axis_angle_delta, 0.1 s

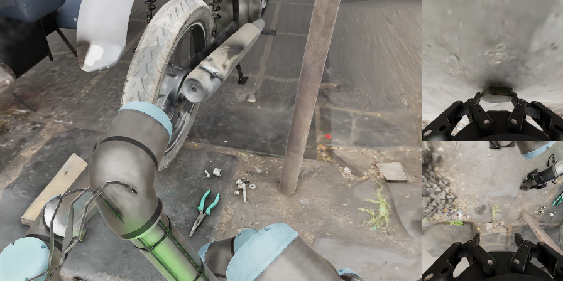R 369 -477 426, 49 -2 -87, 2 100 -1, 87. L 306 -216 0, 50 -45 -74, 67 74 0, 78. Camera -334 -100 928, 76 18 -63, 23 -97 0

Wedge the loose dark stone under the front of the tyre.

right gripper: 8.8
left position: -0.1 1.4 1.7; rotation: 0.98 0.19 0.00 1.0; gripper: 3.8
